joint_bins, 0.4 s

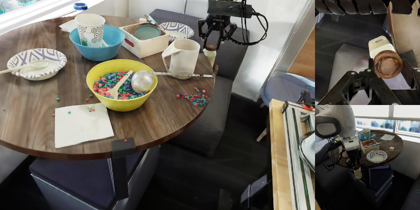R joints -16 3 -16 -138 1 141 42, 416 -258 28, -2 1 -100, 96 26 -2, 44. Camera 362 524 382, 21 -71 -67, -92 -37 10

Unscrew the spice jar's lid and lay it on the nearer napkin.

128 131 129 132 128 124 128 13
